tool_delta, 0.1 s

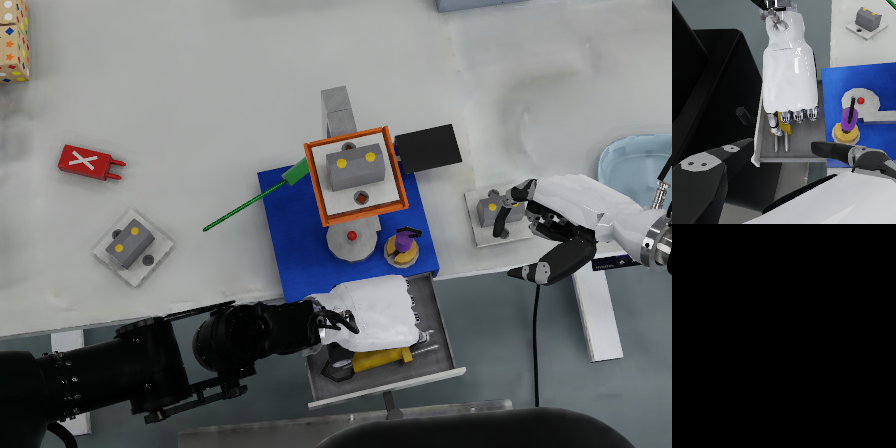R 175 967 260, -75 57 -33, -28 18 94, 40, tips -15 114 193, -15 180 201, -26 128 150, -48 134 144, -69 139 137. L 54 1152 184, 12 91 -39, 95 0 30, 69, tips 57 111 194, 58 200 201, 60 135 146, 80 139 136, 101 145 128. Camera 1181, 0 96 29, 100 0 0

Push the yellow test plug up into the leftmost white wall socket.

R498495502498505507498 L495499489500500500482t500500500i500500500
